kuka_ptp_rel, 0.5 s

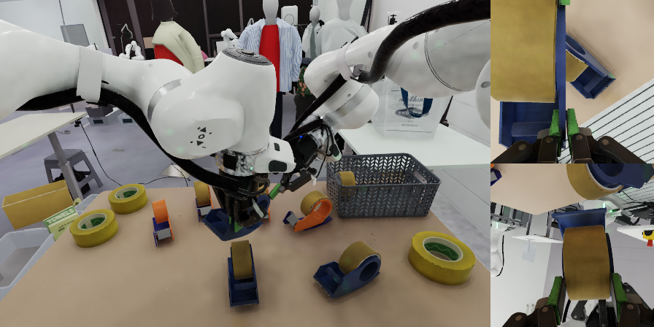R joints 15 15 -1 -103 53 87 41, 452 -67 224, -53 69 -49, -69 -69 -23, 45. L joints -28 -3 -26 -117 13 114 -16, 354 -3 202, 19 13 -97, -66 -71 -23, 4. Camera -93 -56 569, 89 5 -45, 2 -100 -7

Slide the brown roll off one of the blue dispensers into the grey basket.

R: PTP_REL {A1 0.50, A2 8.41, A3 1.31, A4 15.20, A5 0.35, A6 -3.00, A7 5.58}
R: GRIP(4.5)
L: GRIP(0.4)
